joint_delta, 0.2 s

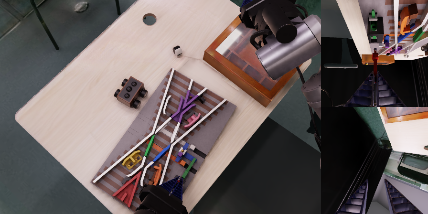R joints -23 -56 -9 -103 -24 70 96, 534 -525 326, 70 -41 -58, 13 88 -46, 36. L joints -15 19 -58 -121 8 53 -97, 248 -153 132, 37 -69 -62, 89 46 1, 6. Camera 169 -56 1024, 29 -16 -94, -48 -88 0

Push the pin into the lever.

R487501489530502512520506 L507499495515497486501494
